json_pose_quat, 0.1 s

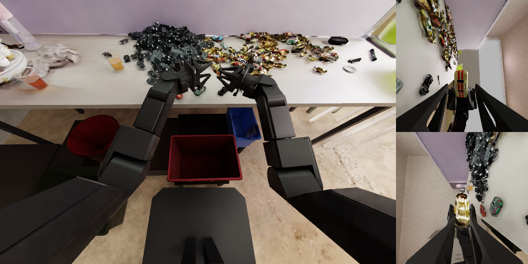R 650 -68 111, 48 88 0, 0 0 -100, 27. L 671 -24 113, 52 -85 1, -2 0 100, 51. Base. Camera 217 27 424, 49 -2 -87, 0 -100 2
{"right": {"position": [0.650, -0.068, 0.111], "rotation": [0.686, -0.683, 0.175, -0.177], "gripper": 0.027}, "left": {"position": [0.671, -0.024, 0.113], "rotation": [0.682, 0.679, 0.184, 0.199], "gripper": 0.051}, "base": [0.000, 0.000, 0.000]}

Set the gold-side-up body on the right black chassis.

{"right": {"rotation": [0.686, -0.684, 0.175, -0.176], "gripper": 0.024}, "left": {"position": [0.674, -0.030, 0.114], "rotation": [0.686, 0.675, 0.171, 0.211], "gripper": 0.052}}
